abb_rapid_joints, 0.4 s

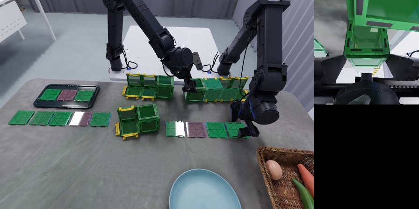R joints 54 111 68 -17 -24 -36, 201 107 78, -8 66 -75, -99 -12 0, 81. L joints -4 118 84 -54 1 -96, 388 273 19, 0 -2 -100, -100 -4 0, 70. Camera 787 -32 560, -69 -3 -73, -5 100 1
T_ROB_R: MoveAbsJ [53.7,111.1,68.2,-17.0,-24.1,-35.7], vmax, fine, tool0;
T_ROB_R: g_MoveTo 80.9;
T_ROB_L: MoveAbsJ [-3.9,117.5,84.3,-54.0,1.3,-95.6], vmax, fine, tool0;
T_ROB_L: g_MoveTo 70.4;

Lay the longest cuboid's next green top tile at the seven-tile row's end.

T_ROB_R: MoveAbsJ [53.8,110.7,67.6,-15.9,-23.2,-35.0], vmax, fine, tool0;
T_ROB_R: g_MoveTo 50.1;
T_ROB_L: MoveAbsJ [-3.8,118.0,84.3,-53.9,0.8,-95.5], vmax, fine, tool0;
T_ROB_L: g_MoveTo 50.1;
